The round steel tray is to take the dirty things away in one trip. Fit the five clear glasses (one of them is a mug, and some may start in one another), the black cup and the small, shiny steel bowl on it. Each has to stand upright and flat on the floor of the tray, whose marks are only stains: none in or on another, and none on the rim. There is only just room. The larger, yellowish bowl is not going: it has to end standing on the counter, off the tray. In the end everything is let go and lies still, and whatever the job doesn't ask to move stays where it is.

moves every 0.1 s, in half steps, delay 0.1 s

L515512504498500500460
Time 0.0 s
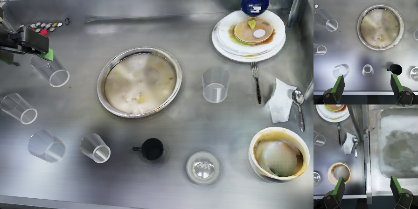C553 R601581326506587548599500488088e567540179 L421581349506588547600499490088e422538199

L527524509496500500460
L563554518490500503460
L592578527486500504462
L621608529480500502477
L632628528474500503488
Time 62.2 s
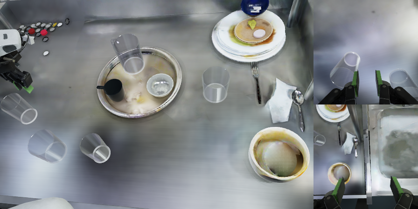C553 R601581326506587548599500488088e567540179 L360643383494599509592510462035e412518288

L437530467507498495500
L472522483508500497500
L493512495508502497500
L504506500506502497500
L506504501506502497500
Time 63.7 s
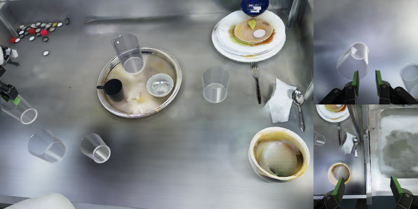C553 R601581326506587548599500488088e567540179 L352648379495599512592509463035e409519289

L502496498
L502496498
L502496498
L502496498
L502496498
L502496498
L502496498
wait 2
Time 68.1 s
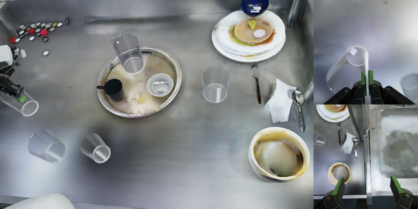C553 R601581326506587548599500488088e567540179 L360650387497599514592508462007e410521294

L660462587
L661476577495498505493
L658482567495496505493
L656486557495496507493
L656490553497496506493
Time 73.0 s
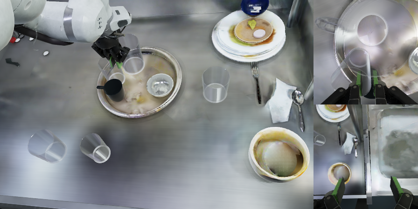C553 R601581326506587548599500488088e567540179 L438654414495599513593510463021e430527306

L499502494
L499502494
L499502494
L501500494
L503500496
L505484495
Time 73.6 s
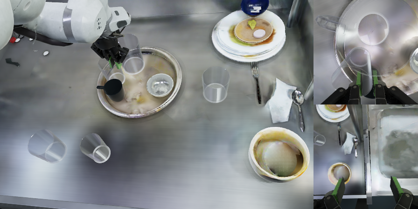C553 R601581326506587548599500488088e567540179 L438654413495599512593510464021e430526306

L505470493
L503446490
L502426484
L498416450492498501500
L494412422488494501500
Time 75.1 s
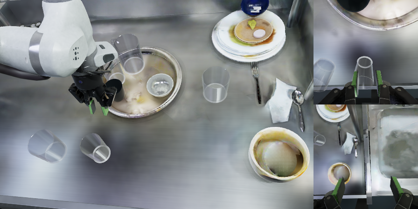C553 R601581326506587548599500488088e567540179 L431651353490599486598507481035e426512271

L496520390488484499500
L500512417492486499500
L502500455498490498500
L503492479500492500500
L505488495
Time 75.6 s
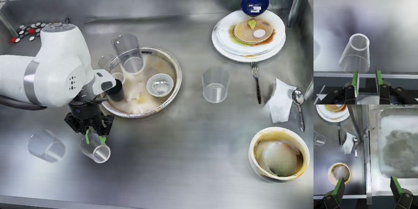C553 R601581326506587548599500488088e567540179 L430656338490597479599507486035e426512264

L506486499
L506488501
L506488501
L506488499
L504490498
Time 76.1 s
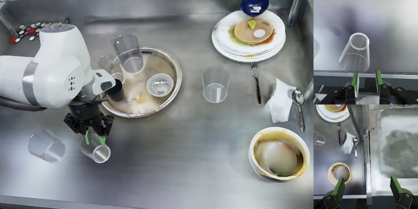C553 R601581326506587548599500488088e567540179 L430655338490598480599507488035e426512263

L503494496
L501498494
L501500496
hold
hold
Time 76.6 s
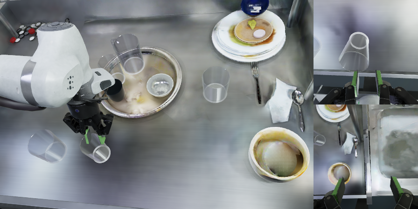C553 R601581326506587548599500488088e567540179 L430655337491598480599507489035e426512262

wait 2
L500510502
L500518502
L500534504
L499548508
L499562512
L500570514
L498568514
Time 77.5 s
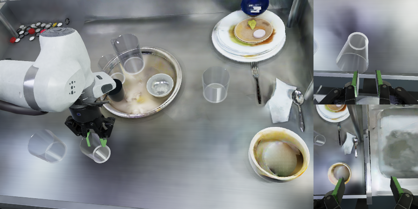C553 R601581326506587548599500488088e567540179 L430659337491598480599507489035e426512265

L496562515
L496546515
L494532517
L492520517
L492516519
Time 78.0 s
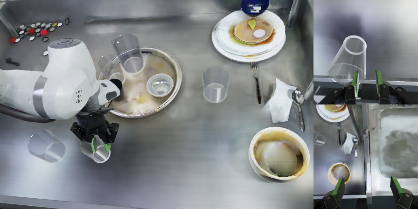C553 R601581326506587548599500488088e567540179 L431665336492597479599506489035e427513272

L492514519
L492514519
L492514517500502502465
L492512513500502502465
L491510509500502502465
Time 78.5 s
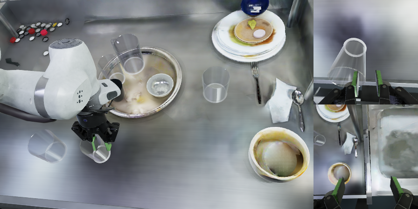C553 R601581326506587548599500488088e567540179 L431666338492598480599506489021e427513274

L493504505500502500479
L494500503500500500493
L496502499500500500493
L496502499500502500493
L496502499
L498502496
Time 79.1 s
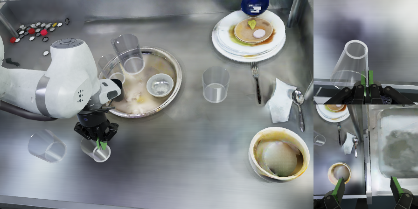C553 R601581326506587548599500488088e567540179 L430667339491598480599507488007e427513275

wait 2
L500486496
L499470494
L513438494500506500493
L528406497500510500493
L570388509500520502493
L609382521502526502493
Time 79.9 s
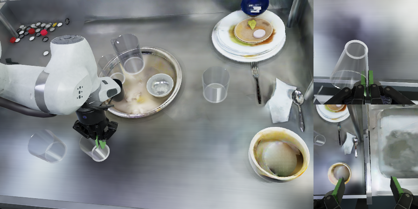C553 R601581326506587548599500488088e567540179 L431661340489597479599508486007e427513273

L649402530502534500493
L671426533500536500493
L671450547498538500493
L665466562496538500493
L628476591494540503493
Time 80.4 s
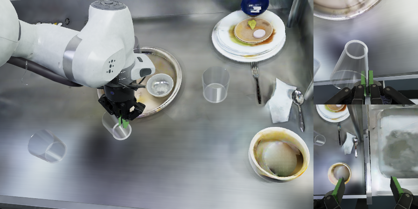C553 R601581326506587548599500488088e567540179 L457649349483598487592511461007e431513272

L593480615493544505493
L541478638493546505493
L505476653493546505493
L475470658495544505493
L457466659495542505493
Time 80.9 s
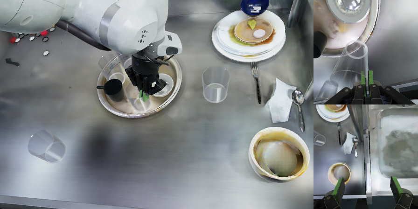C553 R601581326506587548599500488088e567540179 L465648374477597492577513438007e436518289

L459470640495536505493
L467478621497532504493
L486492584497526504493
L503502554496520502493
L513496527496514502493
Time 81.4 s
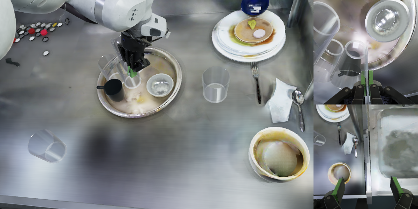C553 R601581326506587548599500488088e567540179 L455650396473596495565515425007e436525302

L520484512498510500493
L521474505500508500493
L521466503500506500493
L520464501500506498493
L520466501500506498493
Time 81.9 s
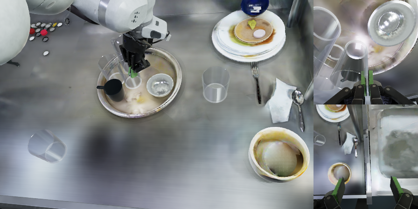C553 R601581326506587548599500488088e567540179 L455652398472596495563514424007e436527305

L518468496
L515474490
L508482487
L504490487
L501496490
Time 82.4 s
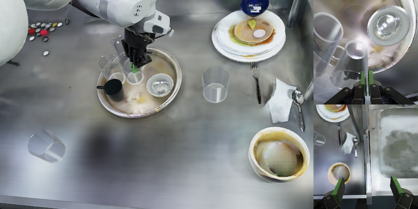C553 R601581326506587548599500488088e567540179 L457648399472596496561515422007e437526304

L499502492
L499506492
L499506494
L497504494
L498502498
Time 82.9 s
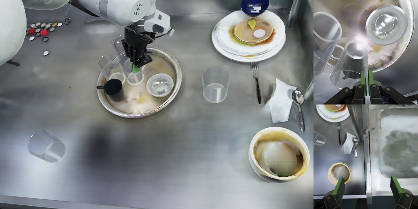C553 R601581326506587548599500488088e567540179 L457648398472596495561513422007e437526303

hold
hold
hold
hold
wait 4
L503508508
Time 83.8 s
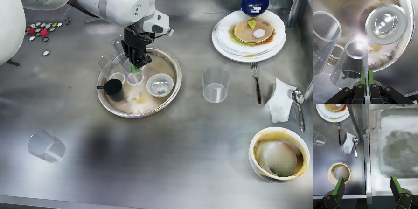C553 R601581326506587548599500488088e567540179 L457648397473596495561514422007e437526303

L504514514
L507526521
L509540527
L510552529
L510560529
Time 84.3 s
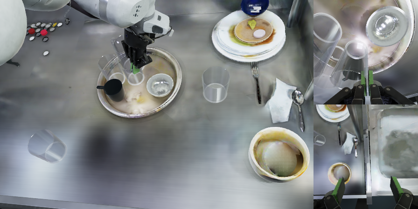C553 R601581326506587548599500488088e567540179 L457650398474596496561513422007e437527304

L508556529
L508548529
L505532528
L505520528
L505514526
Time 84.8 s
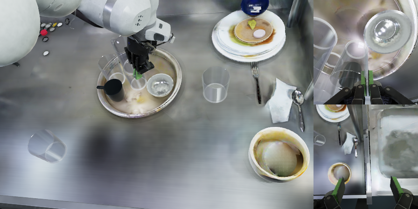C553 R601581326506587548599500488088e567540179 L458657399475597495561512422007e437529308

L505510526
L505512524
L505512524
L502512520
L500510516
